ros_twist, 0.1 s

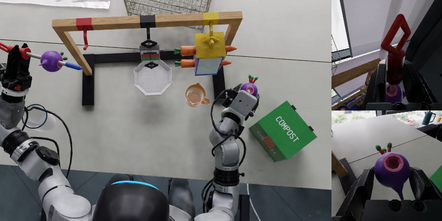R 376 -250 87, 83 -44 -32, -48 -88 -3, 48. L 357 312 287, 73 -29 62, -57 24 79, 18. Camera 86 -43 927, 24 2 -97, 10 -100 0

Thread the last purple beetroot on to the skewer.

right_twist: {linear: {x: -0.044, y: 0.056, z: 0.075}, angular: {x: -0.18, y: -0.44, z: 0.58}}
right_gripper: {position: 0.003}
left_twist: {linear: {x: 0.000, y: 0.000, z: 0.000}, angular: {x: 0.00, y: 0.00, z: 0.00}}
left_gripper: {position: 0.001}
